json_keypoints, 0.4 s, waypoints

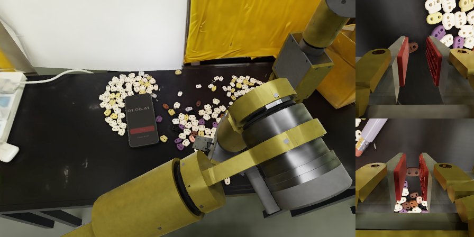R 509 -117 72, -2 -1 -100, -99 -14 2, 14. L 406 35 31, 21 -4 -98, 90 -38 21, 19. Camera 207 141 559, 51 -5 -86, -5 -100 2
{"right": {"points": [511.2, -115.7, 191.8, 525.8, -114.3, 71.4, 491.9, -119.0, 72.1]}, "left": {"points": [381.0, 39.4, 147.9, 424.2, 27.4, 34.8, 388.6, 42.2, 26.5]}}

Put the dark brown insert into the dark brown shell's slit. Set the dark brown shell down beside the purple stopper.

{"right": {"points": [511.2, -115.6, 191.8, 524.9, -114.2, 71.5, 492.7, -118.7, 72.2]}, "left": {"points": [392.5, 57.1, 147.3, 424.5, 37.4, 31.5, 385.1, 47.3, 26.2]}}
